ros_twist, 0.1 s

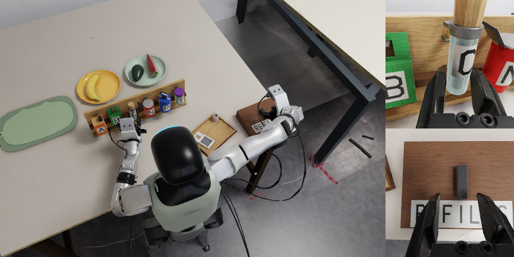R 215 -457 95, 65 6 -76, 7 -100 -2, 39. L 401 51 107, 95 -31 -1, -31 -95 -1, 24. Camera -331 101 1104, 49 -21 -84, -38 -93 1

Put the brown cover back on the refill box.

right_twist: {linear: {x: -0.007, y: -0.006, z: 0.001}, angular: {x: 0.00, y: 0.00, z: 0.00}}
right_gripper: {position: 0.038}
left_twist: {linear: {x: 0.000, y: 0.000, z: 0.000}, angular: {x: 0.00, y: 0.00, z: 0.00}}
left_gripper: {position: 0.000}
